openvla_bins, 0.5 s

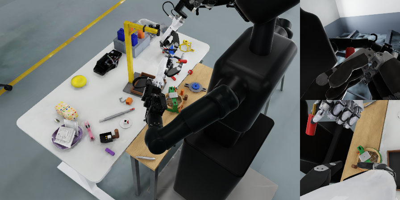R 108 -241 1276, 12 99 2, -84 9 54, 27, tips -15 120 192, -16 174 200, -26 128 150, -48 134 143, -69 139 137. L 146 -181 1173, 90 -43 -4, -38 -83 40, 17, tips 57 137 190, 60 177 200, 60 135 146, 80 139 136, 101 145 128. Camera 1143, 0 -62 -78

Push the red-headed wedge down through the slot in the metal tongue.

128 128 128 128 128 128 86 128 128 128 128 128 128 128 128 128 128 128 128 128 128 128 140 134 104 130 151 133 0 128 128 128 128 128 128 128 128 128 128 128 128 128 128 128
